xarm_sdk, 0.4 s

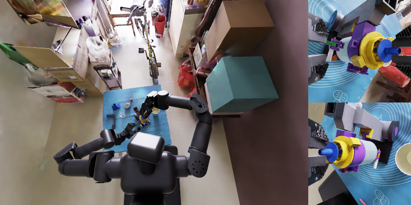R 357 59 272, -35 33 -88, -66 -75 -2, 14. L 283 129 172, 51 -40 -76, -64 -76 -2, 23. Camera 74 -34 1341, 35 0 -94, -2 -100 -1
right.set_servo_cartesian([357.0, 59.4, 272.3, -178.7, 28.6, -40.4])
right.set_gripper_position(141)
left.set_servo_cartesian([283.3, 128.5, 172.1, -178.1, -40.2, -41.3])
left.set_gripper_position(235)

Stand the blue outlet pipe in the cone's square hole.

right.set_servo_cartesian([356.3, 59.9, 266.1, -178.9, 28.7, -40.4])
right.set_gripper_position(0)
left.set_servo_cartesian([283.2, 128.7, 171.9, -178.0, -40.3, -41.4])
left.set_gripper_position(242)
